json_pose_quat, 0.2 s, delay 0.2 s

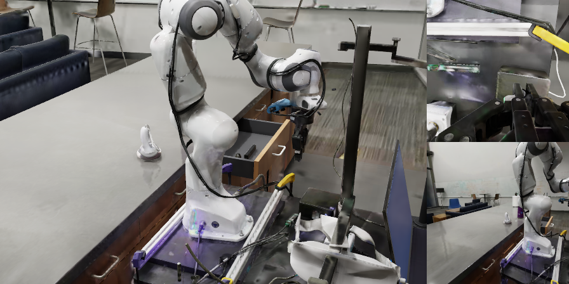R 245 -235 194, -15 -1 -99, 99 -2 -15, 11. Camera -1197 -534 865, 85 35 -39, 39 -92 0
{"arm": {"position": [0.245, -0.235, 0.194], "rotation": [0.049, -0.712, -0.698, 0.055], "gripper": 0.011}}

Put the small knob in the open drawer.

{"arm": {"position": [0.372, -0.100, 0.196], "rotation": [0.009, -0.709, -0.704, 0.019], "gripper": 0.000}}
